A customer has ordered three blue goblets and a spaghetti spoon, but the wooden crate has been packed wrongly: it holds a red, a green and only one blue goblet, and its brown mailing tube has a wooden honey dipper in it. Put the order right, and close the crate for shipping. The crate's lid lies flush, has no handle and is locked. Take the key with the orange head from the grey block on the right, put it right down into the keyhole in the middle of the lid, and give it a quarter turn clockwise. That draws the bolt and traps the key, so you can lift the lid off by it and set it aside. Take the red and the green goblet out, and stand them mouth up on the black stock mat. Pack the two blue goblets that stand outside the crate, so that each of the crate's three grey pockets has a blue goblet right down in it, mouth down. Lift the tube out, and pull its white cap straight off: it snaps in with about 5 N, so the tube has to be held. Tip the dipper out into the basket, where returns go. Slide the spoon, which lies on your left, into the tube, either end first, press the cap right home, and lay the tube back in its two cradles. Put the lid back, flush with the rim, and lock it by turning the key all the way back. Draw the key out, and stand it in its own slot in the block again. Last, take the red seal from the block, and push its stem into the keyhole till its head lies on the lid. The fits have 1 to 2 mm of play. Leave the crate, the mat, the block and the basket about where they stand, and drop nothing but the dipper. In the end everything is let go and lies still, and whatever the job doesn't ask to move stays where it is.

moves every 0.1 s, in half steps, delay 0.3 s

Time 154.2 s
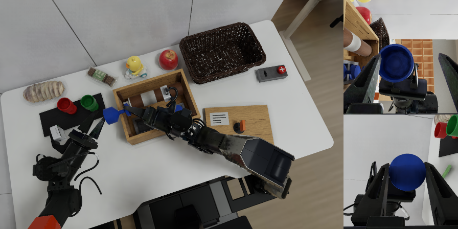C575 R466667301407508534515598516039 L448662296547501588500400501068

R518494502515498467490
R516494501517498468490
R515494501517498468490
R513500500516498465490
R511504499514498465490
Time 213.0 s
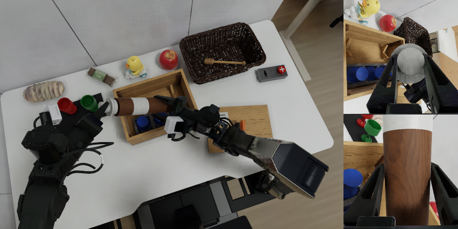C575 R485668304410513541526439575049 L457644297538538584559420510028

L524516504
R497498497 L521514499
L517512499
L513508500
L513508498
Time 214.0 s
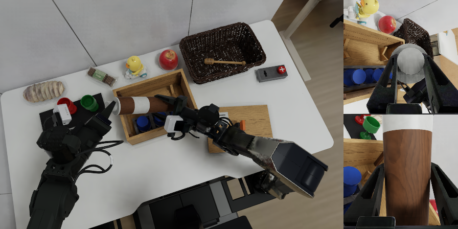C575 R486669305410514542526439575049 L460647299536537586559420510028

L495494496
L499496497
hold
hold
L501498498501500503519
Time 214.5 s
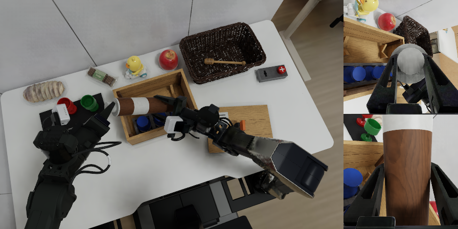C575 R485668304410513541526439575049 L460646298537538585559420510028

L501498498501500503519
L500500500500500500516
hold
hold
hold
hold
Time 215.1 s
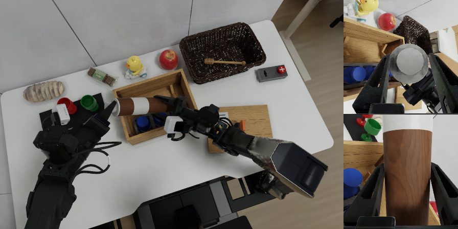C575 R485668304410513541526439575049 L460646298537538585559420510045

L487490496
L475480492
L455478477
L443482462
L452486467
R502502507499500496490 L456498462
R504506512501500492490 L452508453
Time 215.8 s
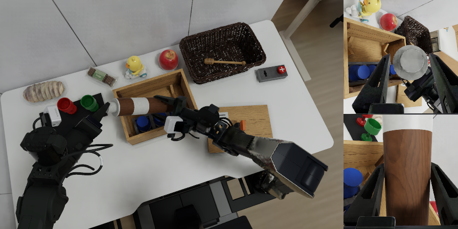C575 R485668304410513541526439575049 L453643294538538584559420509046

R505502516501500492490 L449514452
R509510530501498479490 L457506457
R513520544500496466490 L464506463
R515520557499496464490 L477508480
R514524559497496463490 L490506492
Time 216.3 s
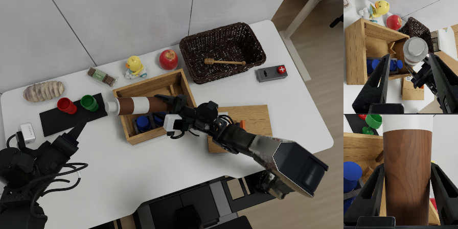C575 R486672306411523539517437576049 L443642284538537585559420509046

R514528559497496463490 L499504497
R512530554497498465490 L498506499
R505522542497500478490 L498504499
R504520533497500482490 L498504499
R507520530498498480490
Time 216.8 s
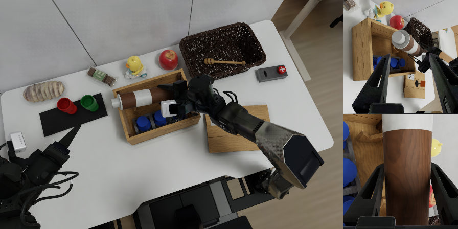C575 R490677318422552535492436577049 L440643281537538585559420510046

R505518529499498483490
R504516527500500487490
R503516522498500487490
R503512516499500491490
R503510516501500492490
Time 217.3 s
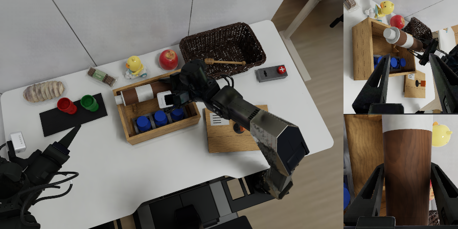C575 R491680323429562533481439577049 L440643281537538585559420510046

R505514516499500489490
R505514518497500489490
R503512516498500493490
R501510511
R503506505
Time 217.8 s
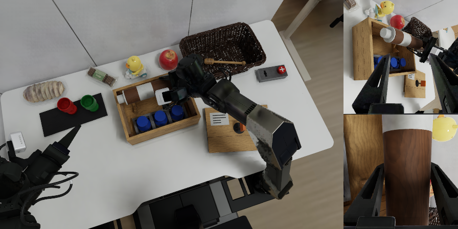C575 R492682326434569531475441577049 L440643281537538585559420510046

R503504503
R503504503
R503504503
R501504503
hold
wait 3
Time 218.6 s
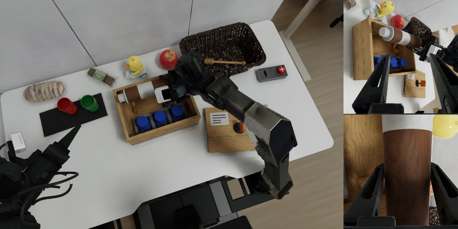C575 R492683327435569531475442577049 L440643281537538585559420510046

hold
R500510500494500498490
R498520499489500496490
R497542501479502493490
R497562501472502491490
R499548504481500494490
R498544506483500494490
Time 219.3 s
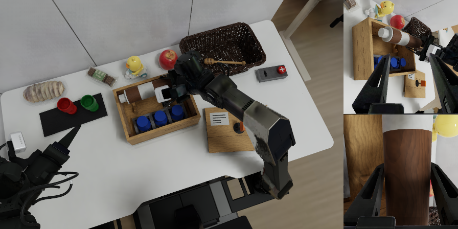C575 R492686327437573527474447581049 L440643281537538585559420510046

R497540501481500494490
R495538503483500494490
R497528501489500496490
R499524502492502499490
R498520499492502499490
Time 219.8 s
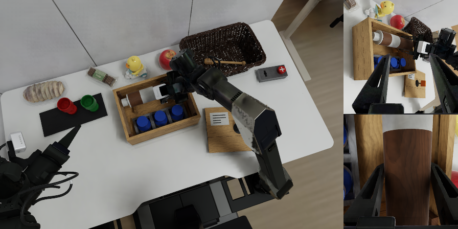C575 R492696327442580514470463588049 L440643281537538585559420510046

R498518499492500499490
R498518499492500498490
R500512500
R498510499
R498510499
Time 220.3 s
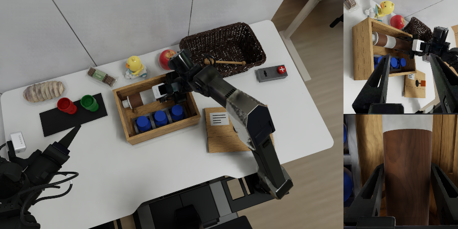C575 R492702327444582510470469590049 L440643281537538585559420510046

R499512497
R499508496
R499506497
R499506497
R499504497
